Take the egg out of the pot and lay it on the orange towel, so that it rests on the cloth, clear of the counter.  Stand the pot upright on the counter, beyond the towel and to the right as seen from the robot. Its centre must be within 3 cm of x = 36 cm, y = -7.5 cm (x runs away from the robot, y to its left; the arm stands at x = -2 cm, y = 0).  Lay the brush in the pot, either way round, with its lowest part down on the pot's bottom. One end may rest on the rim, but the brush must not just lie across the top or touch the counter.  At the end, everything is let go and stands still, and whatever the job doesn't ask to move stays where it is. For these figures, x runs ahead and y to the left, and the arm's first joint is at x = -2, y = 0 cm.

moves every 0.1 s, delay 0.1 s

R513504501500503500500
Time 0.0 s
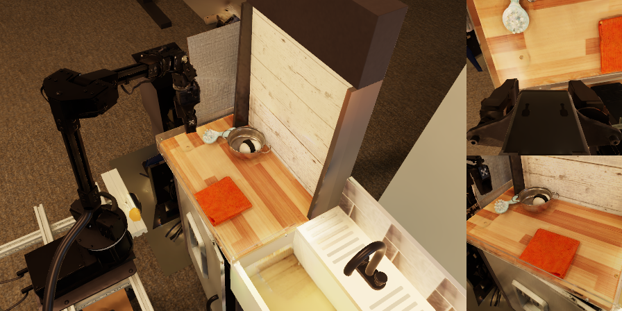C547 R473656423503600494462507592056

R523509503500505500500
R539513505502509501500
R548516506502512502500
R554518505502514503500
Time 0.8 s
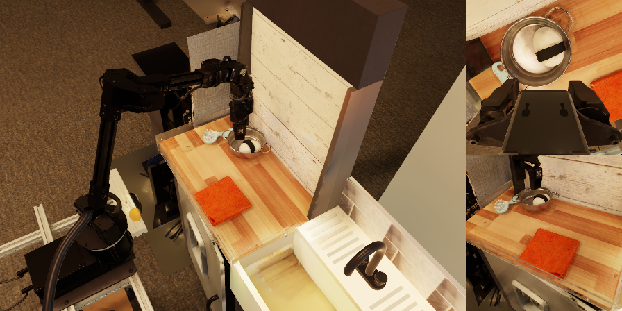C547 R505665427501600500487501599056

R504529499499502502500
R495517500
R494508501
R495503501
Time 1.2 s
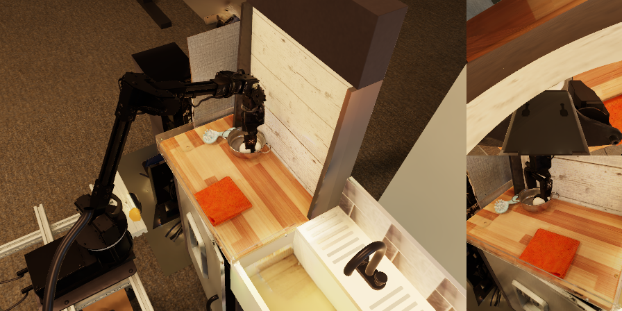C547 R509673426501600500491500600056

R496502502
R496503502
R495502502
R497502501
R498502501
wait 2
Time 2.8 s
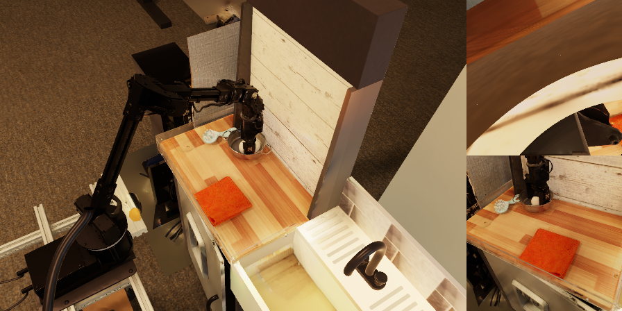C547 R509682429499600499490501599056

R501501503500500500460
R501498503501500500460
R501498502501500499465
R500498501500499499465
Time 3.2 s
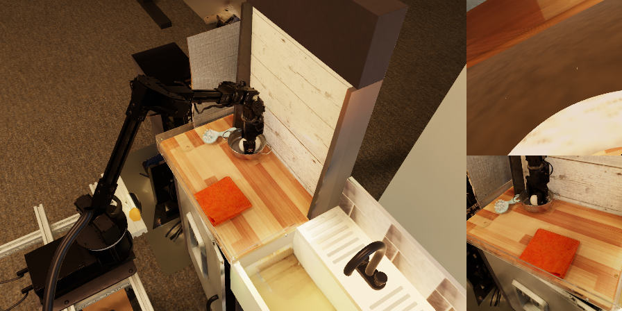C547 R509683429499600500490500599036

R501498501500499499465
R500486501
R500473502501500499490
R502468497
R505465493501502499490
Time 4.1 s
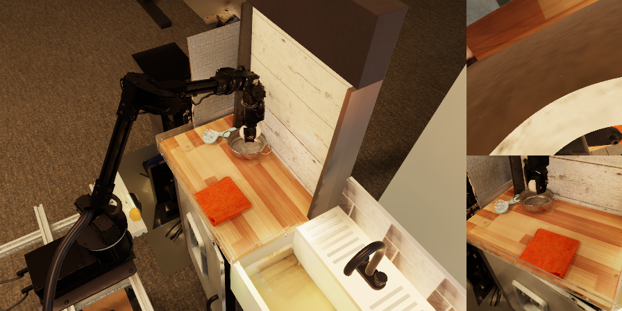C547 R509672429500600501490499600036

R502498496
R502497497
R502498497
R500498499
R500500499
hold
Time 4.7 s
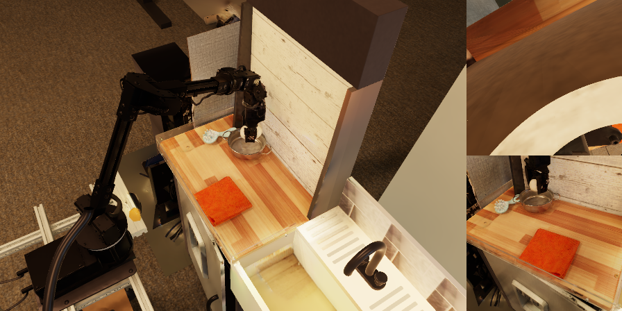C547 R510671428500600501491499600036

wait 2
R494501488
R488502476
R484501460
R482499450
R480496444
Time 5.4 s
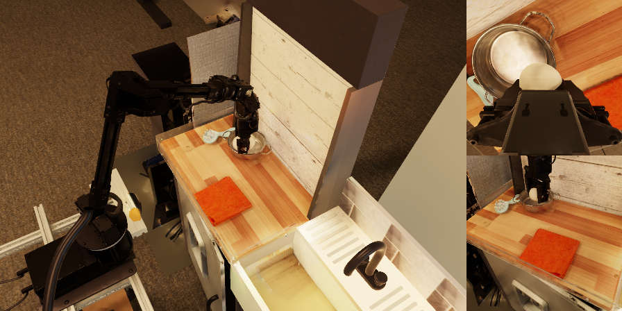C547 R503672414499600500491500600035

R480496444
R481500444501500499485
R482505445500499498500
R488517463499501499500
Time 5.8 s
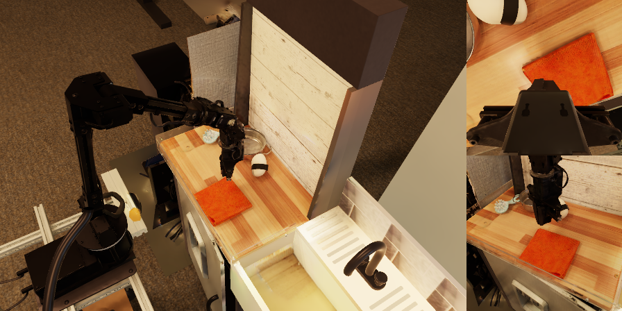C547 R495672392499600500490499599000

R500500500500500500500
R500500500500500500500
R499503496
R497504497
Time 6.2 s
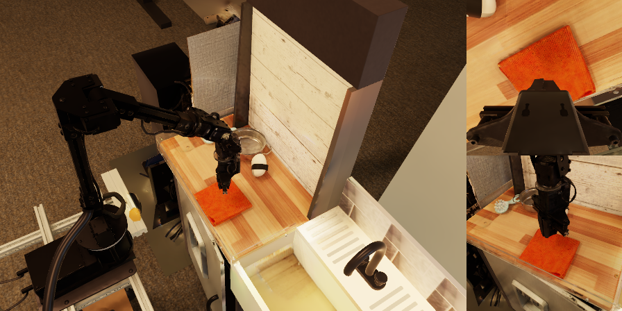C547 R493674389499600500491500600000

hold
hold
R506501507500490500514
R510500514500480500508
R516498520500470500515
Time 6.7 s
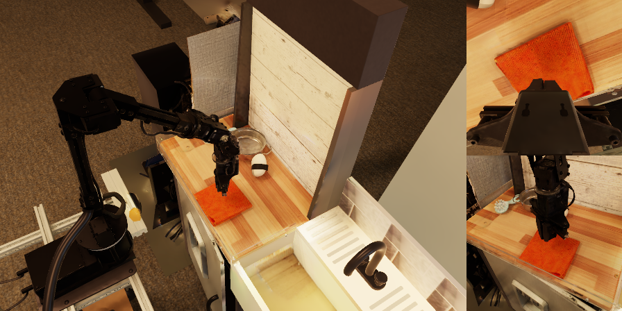C547 R495674390500600500483500598006

R519497523499463501509
R520497526499460501519
R520497526500459501513
R520498525500460501519
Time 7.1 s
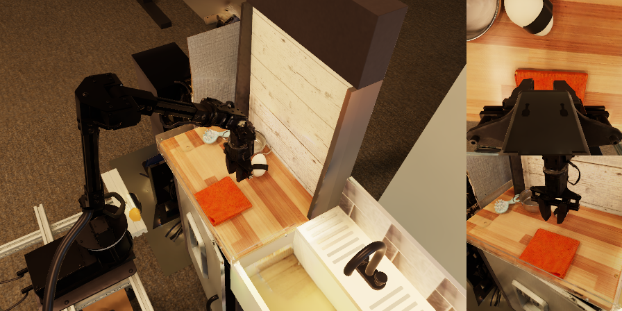C547 R505671400501600500429501571029

R520498525499461500513
R519501525499462500518
R519504525499463501512
R513513518499475501509
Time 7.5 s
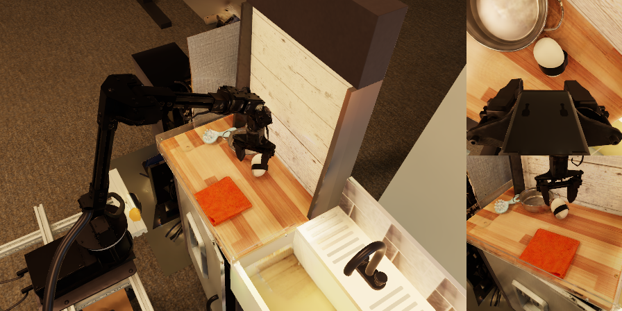C547 R513669408502600501404502529050

R507520513499487501500
R502515507499494501500
R501507505
R499502504
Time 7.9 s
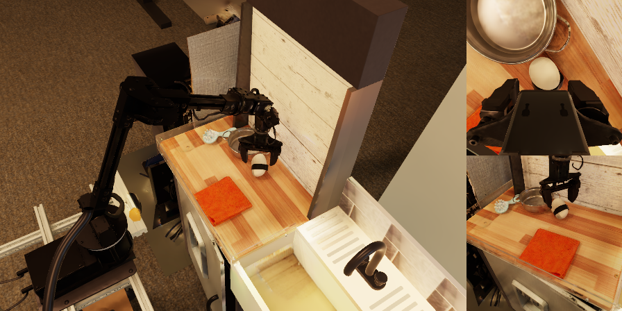C547 R515674411500600499401500513055

R499502504
R500502504
R499502503
hold
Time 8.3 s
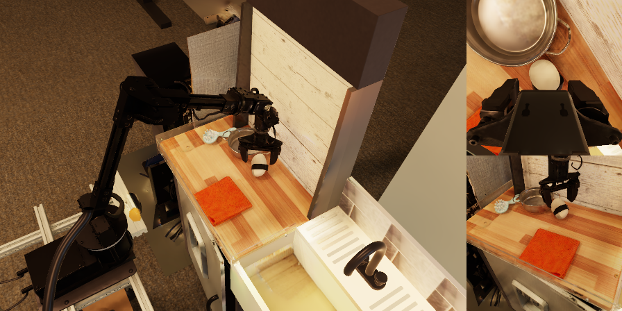C547 R515674412500600500401501512055

hold
hold
hold
R501512496500501501500
R502524492499502501500
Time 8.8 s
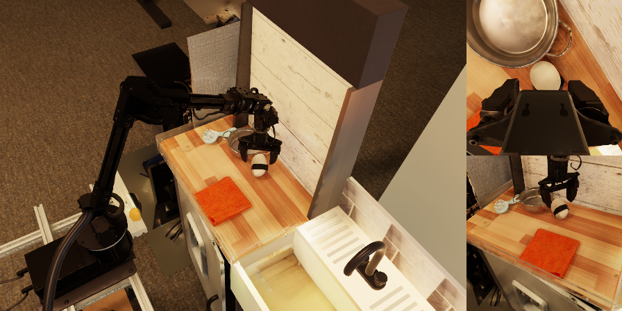C547 R516675412502600500401502511055

R501525492499502502500
R499520495
R500511495499502501460
R500505495499502501460
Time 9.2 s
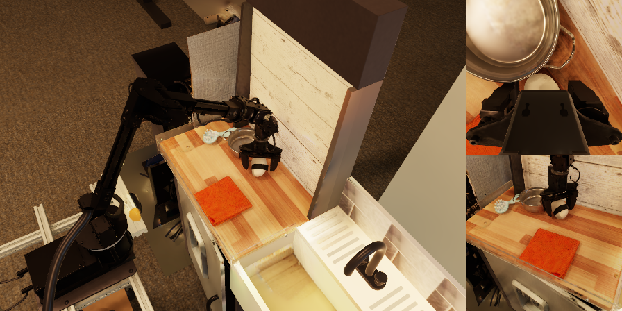C547 R516682412501600500401501510042

R500502495500502501460
R500502496500501501470
R500502495499501501470
R500501496500502501470
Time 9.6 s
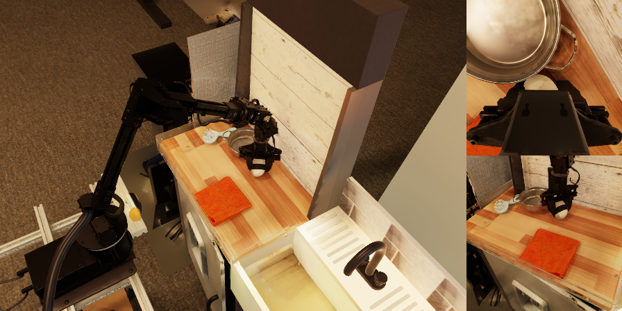C547 R516682412501600500401501510031

R502488498500502500490
R504474500501501499490
R501468499
R500464498
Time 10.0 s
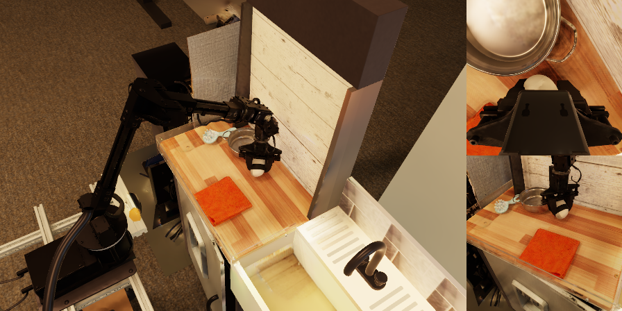C547 R516679411500600499401500511031

R500477499
R501489500
R500495500
R500496500
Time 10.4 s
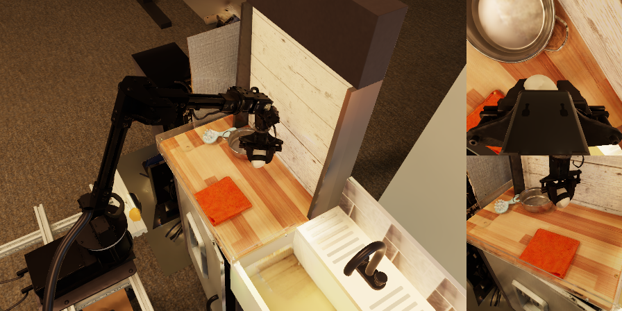C547 R516672411501600500401501512031

R500496500
R500497500
R501497500
hold
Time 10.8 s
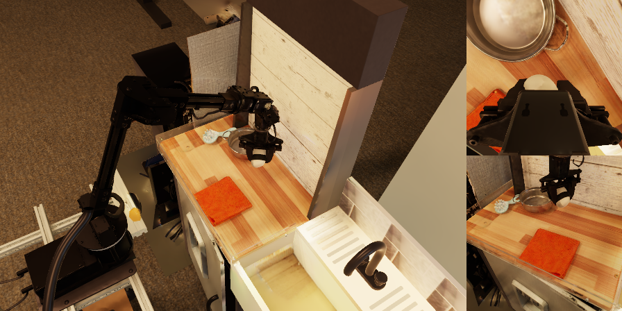C547 R516672411501600500401501512031

hold
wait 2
R491501490
R482502479
R469501467
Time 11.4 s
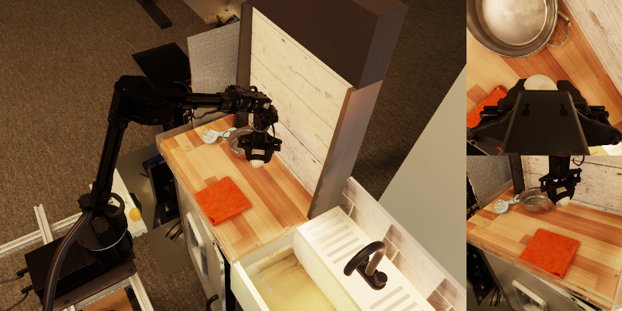C547 R512671407501600500401501512031

R463499461
R460501459
R460504461
R473517473500501500490
